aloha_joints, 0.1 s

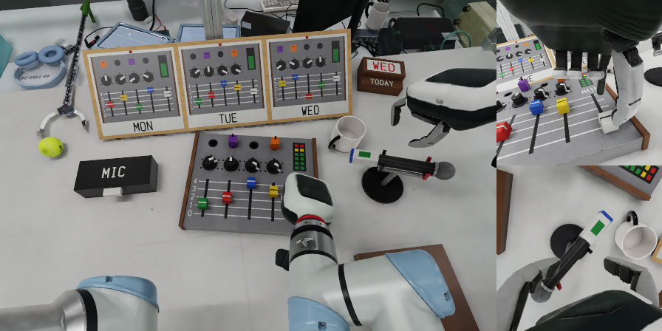R joints 47 -66 147 -271 -75 -113, 447 -388 283, 0 0 -100, 97 26 0, 49, tips 29 100 208, 31 162 208, 11 102 144, -14 105 142, -31 108 141. L joints 1 -172 -69 76 34 92, 345 -173 98, 0 1 -100, 98 -19 0, 60, tips -33 87 216, -35 160 216, -14 98 148, 10 103 143, 26 109 141. Camera 157 -4 779, 46 -5 -89, -12 -99 0
[0.010, -3.002, -1.201, 1.319, 0.601, 1.606, 0.63, -0.033, 0.087, 0.216, -0.035, 0.160, 0.216, -0.014, 0.098, 0.148, 0.010, 0.103, 0.143, 0.026, 0.109, 0.141, 0.820, -1.156, 2.565, -4.736, -1.305, -1.964, 0.53, 0.029, 0.100, 0.208, 0.031, 0.162, 0.208, 0.011, 0.102, 0.144, -0.014, 0.105, 0.142, -0.031, 0.108, 0.141]

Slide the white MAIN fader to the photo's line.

[0.011, -3.002, -1.203, 1.326, 0.600, 1.598, 0.69, -0.032, 0.087, 0.216, -0.035, 0.159, 0.216, -0.015, 0.098, 0.148, 0.010, 0.103, 0.143, 0.026, 0.109, 0.141, 0.820, -1.156, 2.565, -4.736, -1.305, -1.964, 0.61, 0.029, 0.100, 0.208, 0.031, 0.161, 0.208, 0.011, 0.102, 0.144, -0.014, 0.105, 0.142, -0.031, 0.108, 0.141]
